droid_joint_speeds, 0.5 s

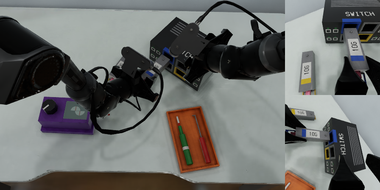R joints 24 115 -49 23 -17 -55, 419 -142 166, 68 18 -71, 63 -64 45, 47. L joints -38 145 -65 0 -42 2, 406 -23 71, 63 -52 -58, -64 -77 1, 30. Camera 1 0 707, 48 -1 -88, 0 -100 1

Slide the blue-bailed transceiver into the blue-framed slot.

[0.00, 0.00, 0.00, 0.00, 0.00, 0.00, 0.52, 0.00, 0.00, 0.00, 0.00, 0.00, 0.00, 1.00]
